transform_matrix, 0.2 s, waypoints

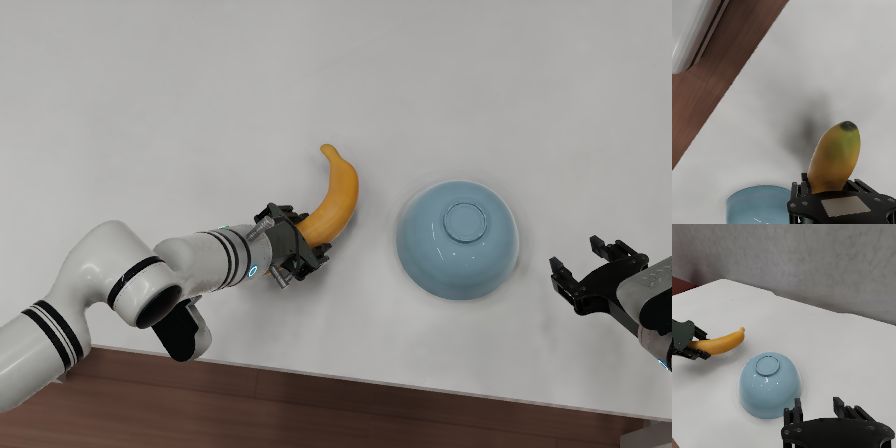R 402 -224 121, 61 43 -67, 58 -82 1, 44. L 411 73 55, 43 -38 -82, 73 68 7, 36. Camera 95 0 1091, 31 4 -95, 13 -99 0
right matrix: 0.544 0.579 0.607 0.402 0.391 -0.815 0.427 -0.224 0.742 0.005 -0.670 0.121; gripper: 0.044
left matrix: -0.533 0.730 0.427 0.411 0.629 0.680 -0.377 0.073 -0.566 0.068 -0.822 0.055; gripper: 0.036

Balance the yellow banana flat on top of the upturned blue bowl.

right matrix: 0.543 0.580 0.607 0.402 0.392 -0.815 0.427 -0.224 0.742 0.006 -0.670 0.121; gripper: 0.045
left matrix: -0.525 0.743 0.415 0.415 0.624 0.668 -0.406 0.026 -0.579 0.045 -0.814 0.097; gripper: 0.000
